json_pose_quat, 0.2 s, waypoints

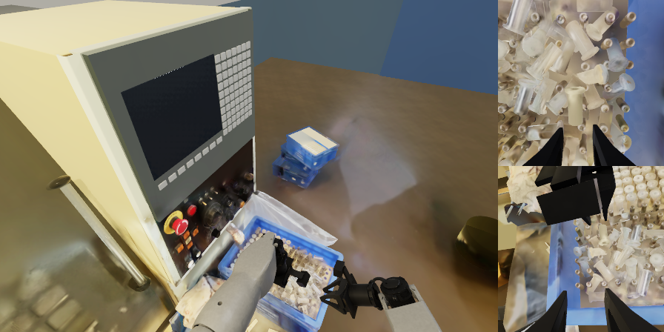R 476 -159 239, 27 73 -63, 81 -53 -27, 31. L 553 -43 160, -9 -24 -97, -85 53 -5, 24. Base. Camera 155 61 1049, 76 1 -65, -1 -100 -3
{"right": {"position": [0.476, -0.159, 0.239], "rotation": [0.303, -0.820, -0.379, -0.303], "gripper": 0.031}, "left": {"position": [0.553, -0.043, 0.160], "rotation": [0.101, 0.480, -0.868, 0.084], "gripper": 0.024}, "base": [0.000, 0.000, 0.000]}

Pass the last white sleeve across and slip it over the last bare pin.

{"right": {"rotation": [0.304, -0.821, -0.379, -0.302], "gripper": 0.032}, "left": {"position": [0.555, -0.043, 0.150], "rotation": [0.099, 0.480, -0.868, 0.084]}}
